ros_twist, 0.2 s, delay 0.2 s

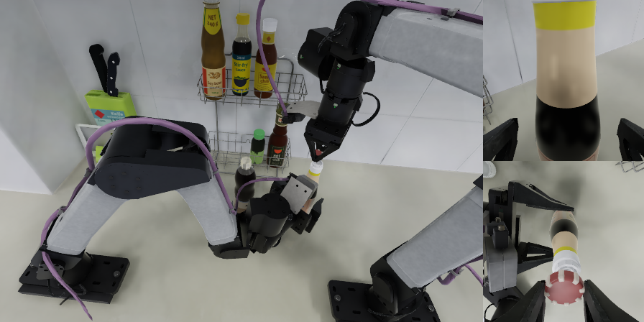R 219 -171 224, 4 2 -100, 89 -45 2, 27. L 214 -171 93, 78 -62 -9, -62 -78 -3, 74. Camera -170 -30 548, 72 4 -69, 9 -100 4

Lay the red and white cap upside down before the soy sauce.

right_twist: {linear: {x: -0.022, y: 0.080, z: 0.093}, angular: {x: 0.83, y: -0.78, z: 0.04}}
right_gripper: {position: 0.010}
left_twist: {linear: {x: -0.119, y: 0.170, z: 0.106}, angular: {x: -0.25, y: 0.35, z: -0.24}}
left_gripper: {position: 0.074}
